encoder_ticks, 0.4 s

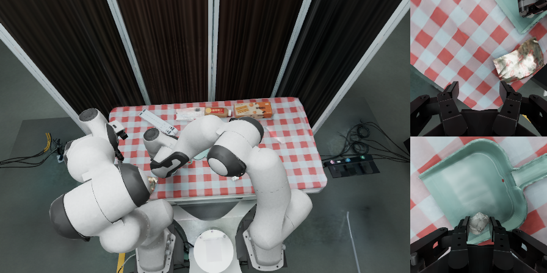R joints 36 33 17 -116 -15 147 54, 353 225 35, -2 0 -100, -58 -81 1, 29. L joints 24 -16 2 -154 1 138 28, 359 424 188, 0 1 -100, -74 -67 0, 60. Camera -177 15 1236, 51 -1 -86, -4 -100 -1
2463,2424,2236,724,1874,3718,2659,29,2319,1871,2070,294,2060,3624,2366,60

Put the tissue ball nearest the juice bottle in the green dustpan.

2476,2446,2226,740,1861,3730,2677,0,2318,1873,2071,296,2059,3623,2368,60
